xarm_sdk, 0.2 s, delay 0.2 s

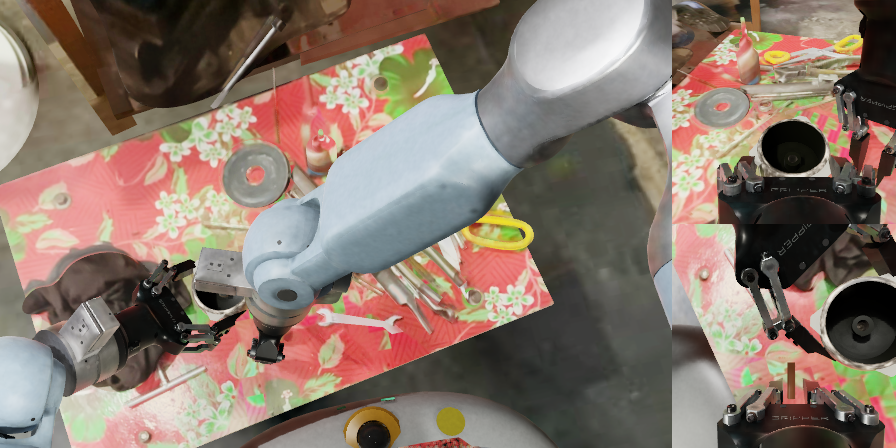R 257 108 15, -17 20 -97, 92 -31 -23, 22. L 341 141 42, 32 -70 -64, -91 -41 0, 76. Camera 124 42 1073, 25 -5 -97, -20 -98 0
right.set_servo_cartesian([257.2, 107.8, 15.0, -166.8, -7.5, 69.8])
right.set_gripper_position(179)
left.set_servo_cartesian([340.6, 140.9, 42.0, -179.9, -50.0, -65.6])
left.set_gripper_position(620)

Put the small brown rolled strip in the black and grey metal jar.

right.set_servo_cartesian([255.8, 109.2, 13.8, -166.8, -7.6, 70.1])
right.set_gripper_position(0)
left.set_servo_cartesian([340.6, 140.9, 42.1, -179.8, -50.1, -65.6])
left.set_gripper_position(286)
